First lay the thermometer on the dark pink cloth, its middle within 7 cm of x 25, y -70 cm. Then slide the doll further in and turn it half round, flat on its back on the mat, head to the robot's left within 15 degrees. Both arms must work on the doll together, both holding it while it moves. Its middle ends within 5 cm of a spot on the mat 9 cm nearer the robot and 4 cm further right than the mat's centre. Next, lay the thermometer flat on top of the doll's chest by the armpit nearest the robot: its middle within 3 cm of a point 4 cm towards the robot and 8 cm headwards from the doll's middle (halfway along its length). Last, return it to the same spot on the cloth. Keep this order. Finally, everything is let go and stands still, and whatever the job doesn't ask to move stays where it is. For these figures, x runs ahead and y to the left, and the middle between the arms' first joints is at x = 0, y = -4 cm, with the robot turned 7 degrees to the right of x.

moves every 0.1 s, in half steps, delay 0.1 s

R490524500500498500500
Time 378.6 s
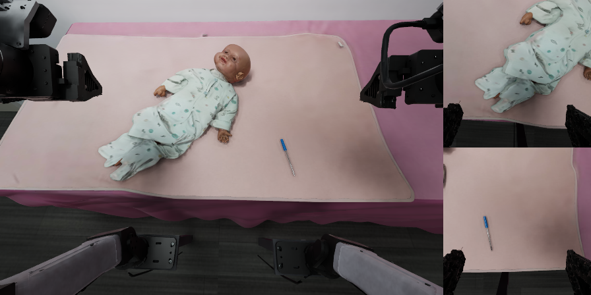C566 R571564305503590544600499496094 L431562308500588547600500502094

R481546498497494500500
R463586500497490500500
R452600504503486500500
R446614509508484499500
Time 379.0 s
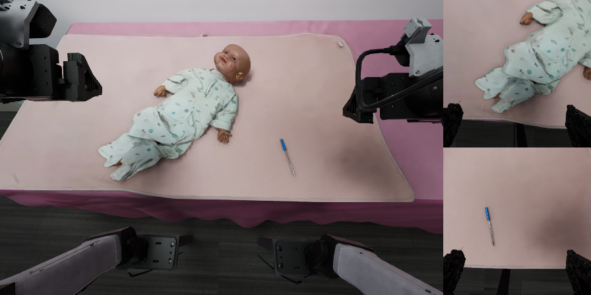C566 R565580302498593536600501502094 L431562308500588547600500502094

R446616519511486498500
R447618528514486498471
R447618531514486498471
R449614532516488499460
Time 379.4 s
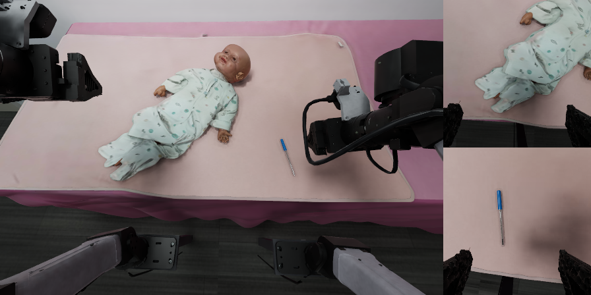C566 R555604300493595530599503514066 L431562308500588547600500502094

R449610535517488498475
R459584539517492498487
R469566539516496499500
R484528538516500499500
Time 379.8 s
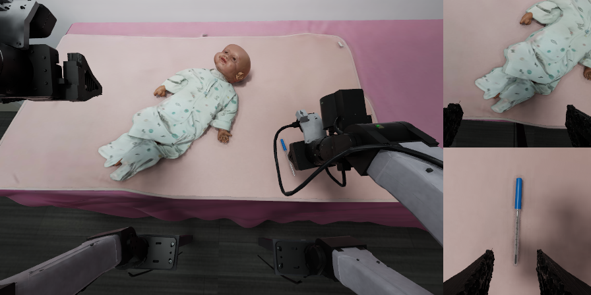C566 R547623300491595530598502522041 L431562308500588547600500502094

R495506531514504501500
R499494524512504501500
R499496514507504500500
R500498510
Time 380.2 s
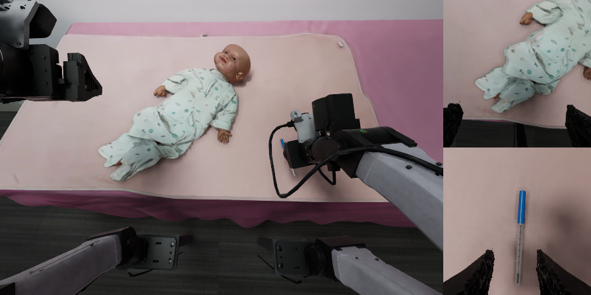C566 R546623303491593535598501522041 L431562308500588547600500502094

R501500506
hold
hold
hold
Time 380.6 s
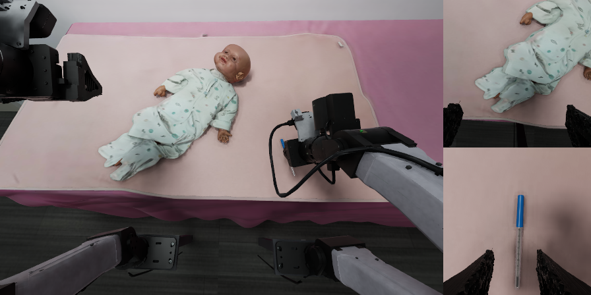C566 R547623304491593536598501521041 L431562308500588547600500502094

hold
hold
R502520501498502499495
R506540502498504499495
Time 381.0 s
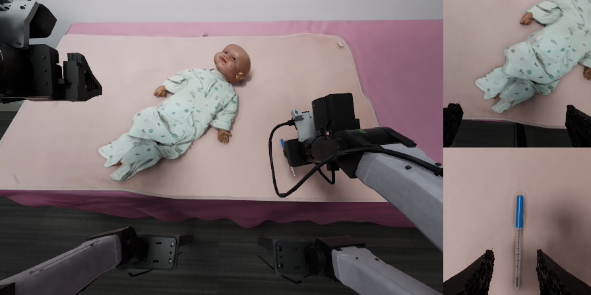C566 R547624304492593536598501520039 L431562308500588547600500502094

R508552503498506499500
R506550505
R505532514507504500500
R502520517509502502500
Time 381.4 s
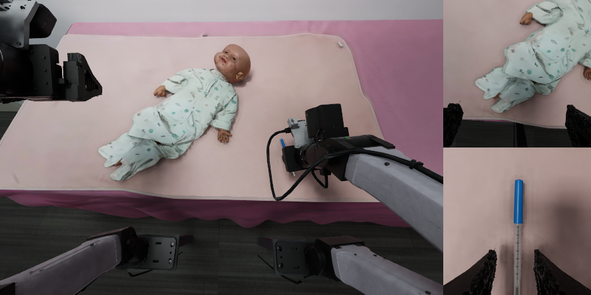C566 R547633302493594533598501518037 L431562308500588547600500502094

R502512517507502500500
R502512514
R503508510
R502508504
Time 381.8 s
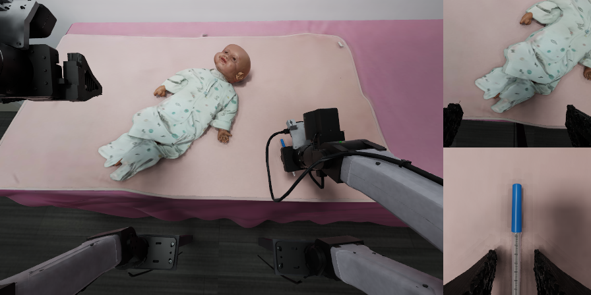C566 R547634304493593537598500518037 L431562308500588547600500502094

R502508497
R502508494
R502508494
R503508492
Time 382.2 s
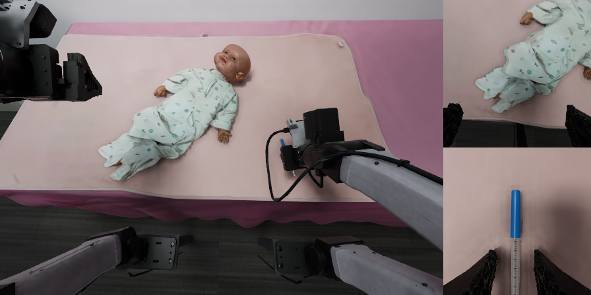C566 R547634305493592538598500518037 L431562308500588547600500502094

R503508492
R503508492
R503508492497500500464
R503508492497500500464
R503508490496500499486
R503508490496500499495
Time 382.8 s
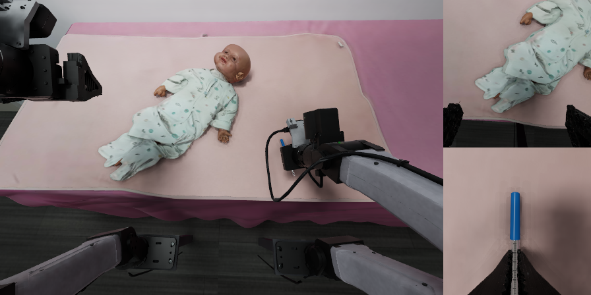C566 R547634305492592538598501518007 L431562308500588547600500502094

R503508490496500499495
R503508490496500499495
R504482485
R506456479
R544434481496518499494
R582412491498534499494
R628410513501552498494
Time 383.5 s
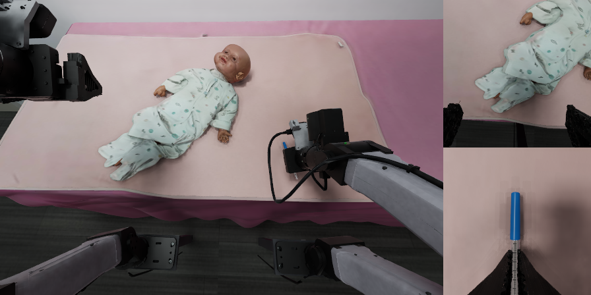C566 R552630302495593536599501510007 L431562308500588547600500502094

R648422515501560498494
R658440513500562500494
R659454511497560500494
R659462514499556502494
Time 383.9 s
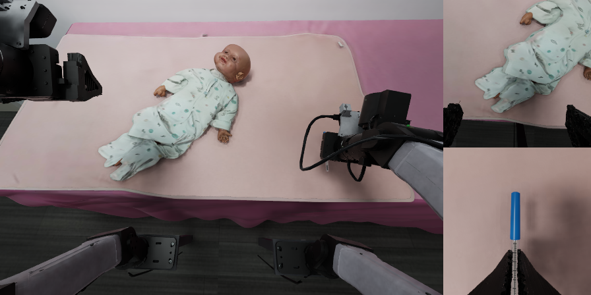C566 R579622306509593536597500474007 L431562308500588547600500502094

R660462519500554500494
R662464523503550500494
R664466525503546500494
R665474523503542500494
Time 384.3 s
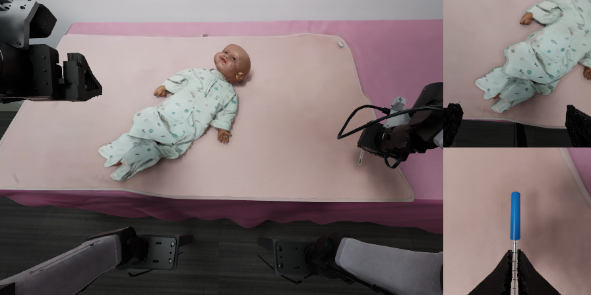C566 R606621309519593531585501447007 L431562308500588547600500502094

R666480521501538498494
R664488520501534498494
R663492519501532498494
R661498518501528498494
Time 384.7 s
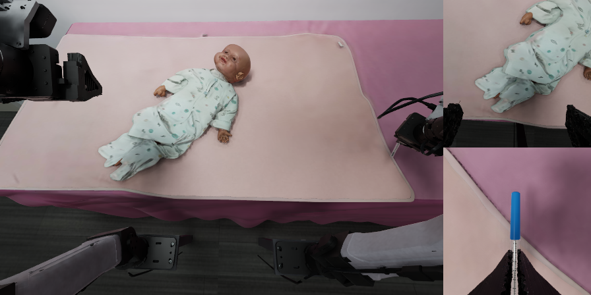C566 R633623312525593526572500431007 L431562308500588547600500502094

R661504515500526500494
R620518510500520500494
R579532504499514502494
R531534498499506502494
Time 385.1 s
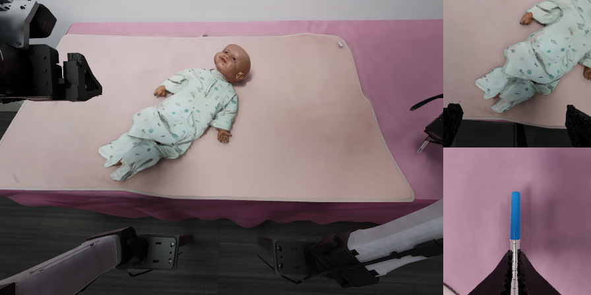C566 R655629314528593522562500422007 L431562308500588547600500502094

R518526506
R517510510505502496494
R517508510506502495494
R514508508
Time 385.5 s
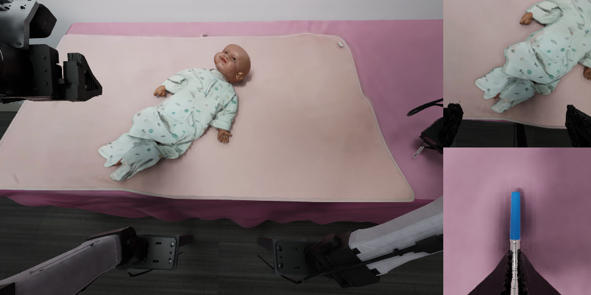C566 R656633314527594522562500421007 L431562308500588547600500502094

R510506507
R510498507
R508498506
R506498505
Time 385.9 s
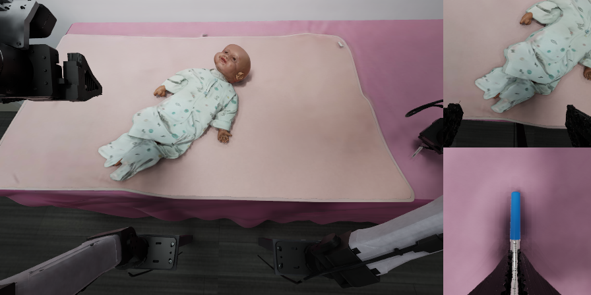C566 R656634314528594522561500421007 L431562308500588547600500502094

R506498505
R505498504
R502498504
R502496504
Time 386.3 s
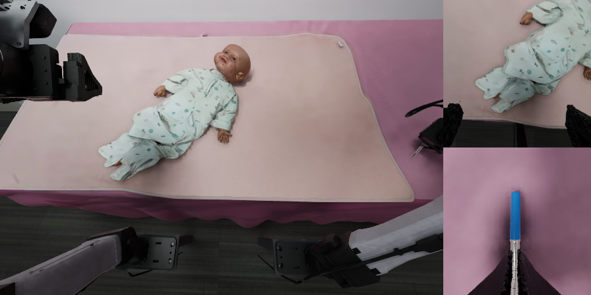C566 R657635314528593522561500421007 L431562308500588547600500502094

R500496503
R502496501
R502496501
R502496501
R500496503
R502496501
hold
R502496501
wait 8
R502498501500500500529
R502498501500500500529
R500500500500500500520
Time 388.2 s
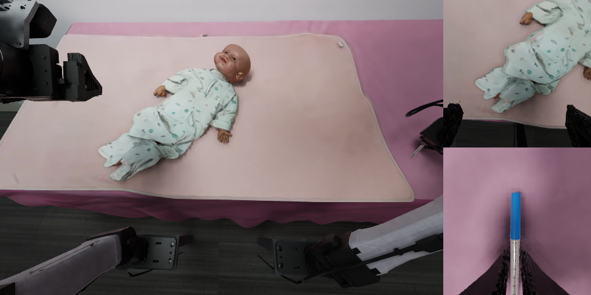C566 R658634315529593523561500421034 L431562308500588547600500502094

R498502499
R497504498
R497504498
R494480495 L502510511499504502500
R490456490 L503520520496506502500
R463432490499496502500 L505536536493512502500
R436410489499494502500 L506548549492516504500
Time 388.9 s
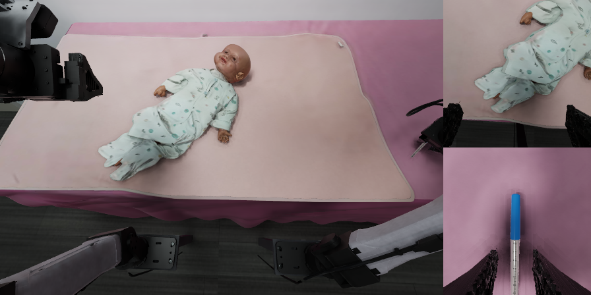C566 R657633314528594522561500421034 L431564309500589546600499501094

R390414493499490502500 L508560563492522504500
R346434500499484504500 L509562572494524505500
R317468501496478509500 L511566578494526508500
R316488500493478512500 L512570581494528508500
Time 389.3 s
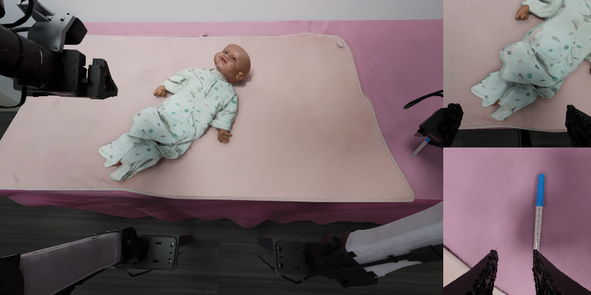C566 R638623316525593525568501426034 L432574318503592539600500492094

R324492496493478510510 L511572583492528507500
R328488494494476508510 L509572582492528507500
R329486492495474506511 L511572583494528505500
R333486490495472506506 L512564584496530505500
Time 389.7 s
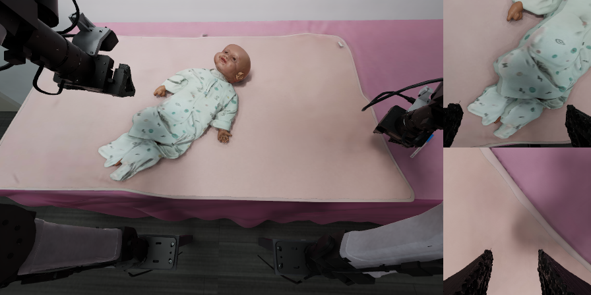C566 R610622318517595526579503438046 L433587329506595531598501479094

R334490486492470507509 L513556587498528506490
R333492483491468506506 L513552590501528506490
R333494480488464506508 L516554589499528504485
R335496477488462503506 L514558585498528503490
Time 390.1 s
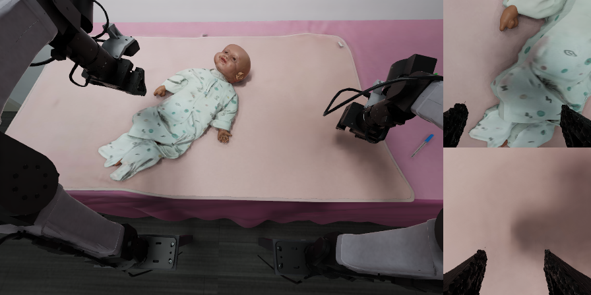C566 R583621321508596528590505456057 L435598341507596525595501468080

R339496475486462502509 L514560585495528504485
R341498472486462502506 L515562581493530502489
R346498473486462499507 L517562575493528502488
R351496476487464498500 L518564563490528500493
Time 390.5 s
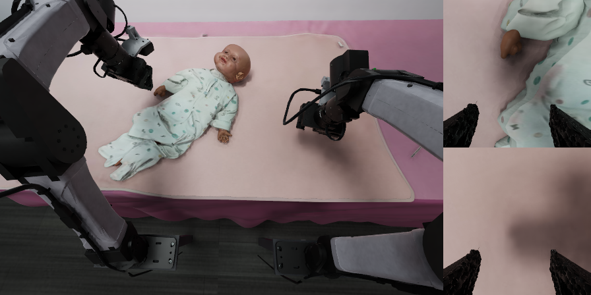C566 R555621322499597525598506480067 L435609356508597523590503457062

R353492483488464496500 L519558549487524500494
R354494491488466496500 L519554539486524499500
R357500491486468495500 L519546522486520499500
R360502488486468492500 L517540510484518498500
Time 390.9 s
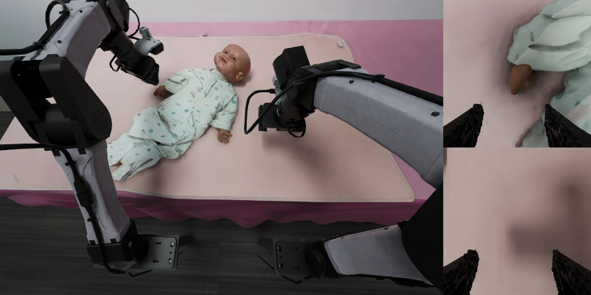C566 R527620323493597522600506504069 L436617367508597522586504449057

R364504486486472492500 L515528494485514496500
R369506485487474490500 L514520485487510498500
R402506484487482490500 L514514475485508496500
R432508481488488489500 L513512480488506496500
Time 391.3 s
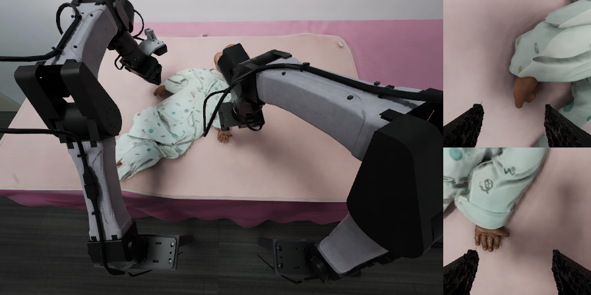C566 R501621324490598517597507522069 L436619369509598519584503446057

R477506480488496489500 L513512482490506497500
R502504481491500488500 L513514482491504496500
R514502481493502490500 L512514487491504496500
R516502482494502491500 L510512490492504497500
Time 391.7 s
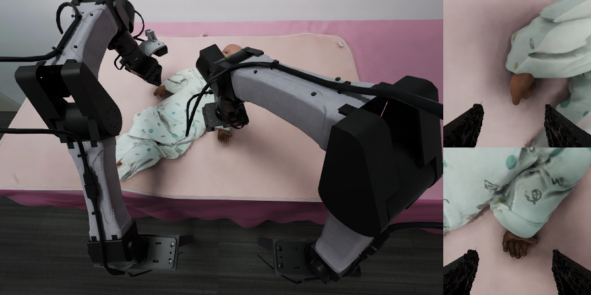C566 R497621323490598515597506523069 L437619367509598517583502445057

R515502484494502491500 L506510492494502498500
R514502485494500491500 L504502495
R512502487496500492500 L502494501
R507500490 L500494503
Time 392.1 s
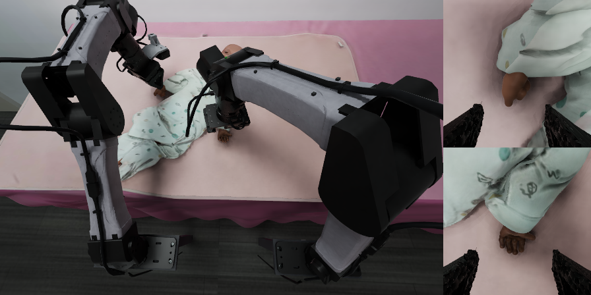C566 R498621322493599513597504522069 L438621366511599514583499444057

R502500494 L500494503
L500496503
hold
hold
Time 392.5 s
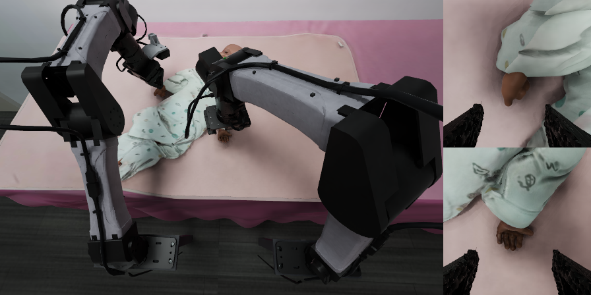C566 R499622321495599512597502523069 L438621366511598514583499444057

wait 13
R499516502 L500516500
R498534503 L501532498
R497548500 L501546498
R497562500 L502538504
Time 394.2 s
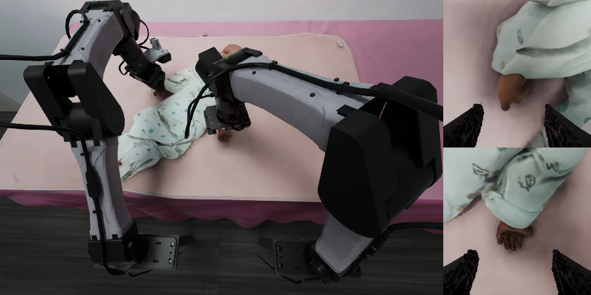C566 R499623321495599513597502523069 L439627364511599510582496444057

R497564500 L502522514510498500500
R496560505 L501518516510498500500
R495548506 L500508513509498502500
R495540506 L500500513509498502500
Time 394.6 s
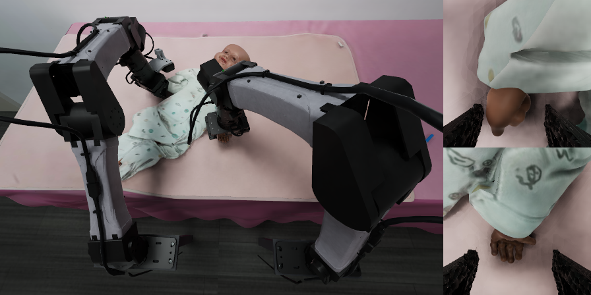C566 R499630321495599512597502523069 L439633365511599511582497443057

R495532504 L500496507507498500500
R497526500 L498494503
R500524497 L497490500
R501524496 L497488500
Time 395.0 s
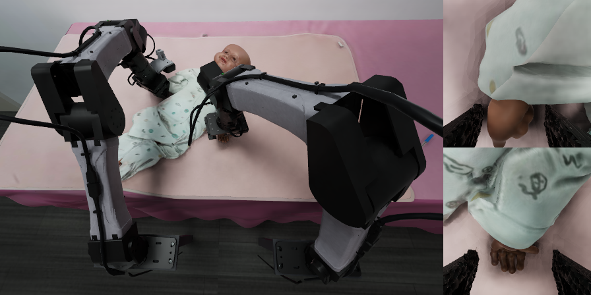C566 R498631322495599513597502523069 L439634366511599512582498443057

R501524496 L497488500
R501522496 L497488500
R501518496 L497488500
R500512497 L497488500
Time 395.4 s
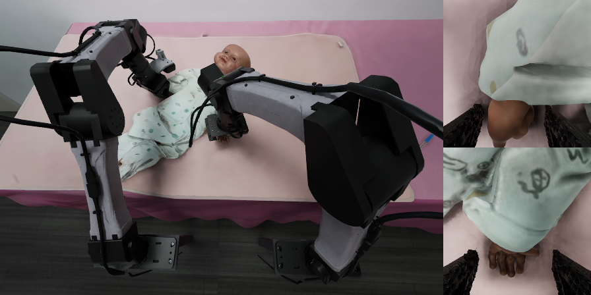C566 R499633322495599512597502523069 L439634366511599513583498444057

R500504500 L497490500
L497492500
hold
hold
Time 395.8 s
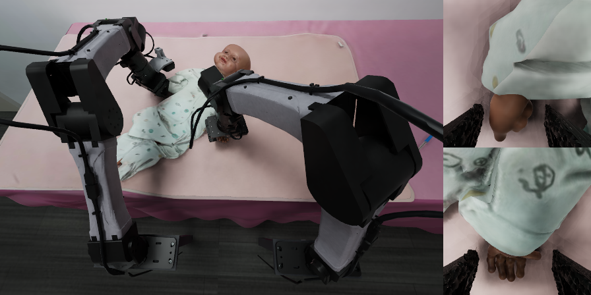C566 R498633322495599513597502523069 L439632366511598514583499444057

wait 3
R501506498 L500508500
R500512500 L500512500
R500510500 L500512500
R500508500 L500508500
R499502502500500500460 L499506502499500502460
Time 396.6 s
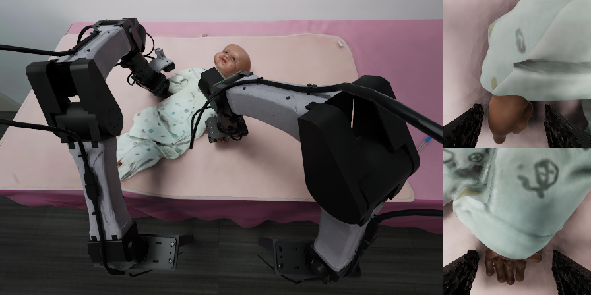C566 R499635322495599512597502523069 L439633366511598514583499444057

R500502500500500500460 L497506500499500502460
R500502500500500500460 L497506500499500502462
R500502500500500500460 L500506500498500499465
R500500500500500500460 L500506500498500499465
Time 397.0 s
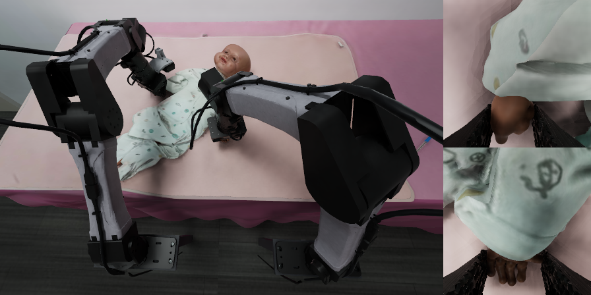C566 R498635322495599512597502523050 L439633366510598514583499444036

R500502500500500500460 L500506500498500499465
L501504498
L501506498
R500492500 L502494501
R500484500 L502486501
R500472500 L502472501
R500460500 L500460503
R499452502 L500450503
